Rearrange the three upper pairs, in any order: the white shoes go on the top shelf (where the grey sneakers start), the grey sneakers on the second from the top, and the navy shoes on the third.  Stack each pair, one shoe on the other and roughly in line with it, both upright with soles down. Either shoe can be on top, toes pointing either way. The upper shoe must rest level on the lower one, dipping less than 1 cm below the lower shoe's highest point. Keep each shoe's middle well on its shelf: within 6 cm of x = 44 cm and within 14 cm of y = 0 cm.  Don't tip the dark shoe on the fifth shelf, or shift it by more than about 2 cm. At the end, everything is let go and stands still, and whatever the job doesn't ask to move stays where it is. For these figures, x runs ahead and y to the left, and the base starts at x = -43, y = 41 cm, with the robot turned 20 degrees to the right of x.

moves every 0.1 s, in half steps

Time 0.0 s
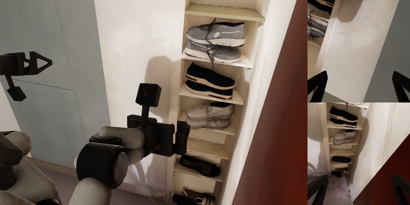C537 R508604364550538578587478455089e455610255 L408604440556536575418531547089e331656407

R500514500e500514500 L500514500e500514500
R496528501e500528500 L502526499e500526500
R497530502e498536501 L500532500e500534503
R495520504e498538504 L498532501e496534505
R495534504e498546504 L500538500e496538505
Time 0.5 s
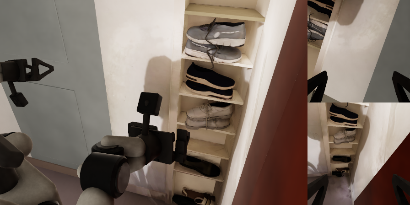C537 R508611364550538578587479455089e455615255 L408610440556536574418532547089e331662406

R495544504e496546505 L500540500e495538506
R494520502e494534505 L500526500e495526509
R497528502e494534505 L501526502e495524509
R498508501e492524506 L501512502e493512510
R497532502e494534505 L498524501e493522510
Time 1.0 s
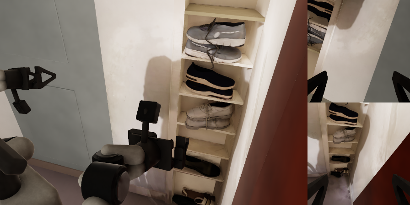C537 R508615364551537578586478455089e455621254 L408616440556536574418531547089e332668405

R497544502e494540505 L497530502e493530510
R496532501e494536505 L498524501e493524508
R496526501e494534505 L500524500e492524509
R497502502e492522506 L501514502e491512512
R497530502e492534506 L501526502e493524510
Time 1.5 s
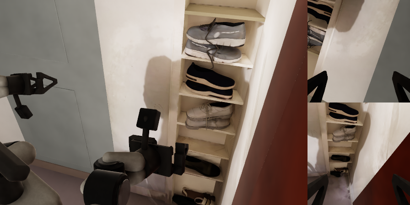C537 R508620364551537578586477455089e455626254 L408622440556536574418531547089e332673405

R495532504e494528505 L498516501e493516510
R496532501e492536503 L498524501e493524508
R496538501e492542503 L498530501e493530508
R496520501e494532505 L500522500e492520509
R497520502e492536506 L501526502e491524512
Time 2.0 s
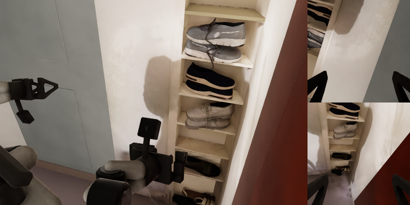C537 R508626364550537578586478455089e455632254 L408627440556536574418532547089e332679405

R497524502e492526506 L501518502e493514510
R497532502e494534505 L498524501e493524510
R496540501e494542505 L498530501e493530508
R494532502e494536505 L500524500e493524508
R494516502e494522505 L500512500e493512508
